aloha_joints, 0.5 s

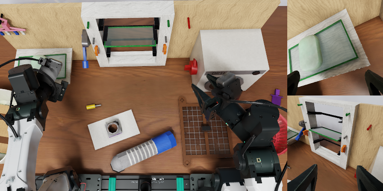R joints 3 36 34 -12 -30 -7, 263 -154 302, 82 54 -20, 55 -84 0, 48. L joints 14 68 43 -18 4 35, 338 320 173, 73 11 -68, -22 -90 -38, 83. Camera 13 8 914, 33 0 -94, 0 -100 0
[0.250, 1.191, 0.750, -0.314, 0.066, 0.607, 0.91, 0.053, 0.620, 0.602, -0.204, -0.525, -0.120, 0.52]

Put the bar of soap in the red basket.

[0.552, 1.437, 0.877, -0.287, 0.383, 0.401, 0.91, 0.053, 0.620, 0.602, -0.204, -0.525, -0.120, 0.52]
